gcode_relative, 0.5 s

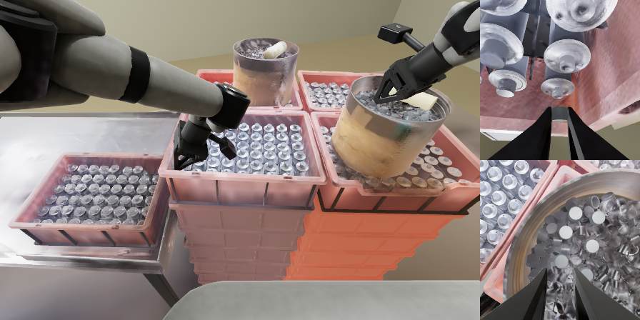R 527 -252 1156, 41 25 -88, 51 -86 -1, 23. L 460 211 1014, -11 50 -86, -98 -18 2, 14. Base. Camera 65 62 1432, 70 0 -71, 0 -100 0

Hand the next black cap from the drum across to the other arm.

T1 G91 G1 X0.3 Y-1.5 Z-1.3 A-0.2 B-0.1 C-0.2 S24.4
T2 G91 G1 X1.3 Y-1.7 Z-0.4 A-0.1 B-0.3 C-0.2 S7.8
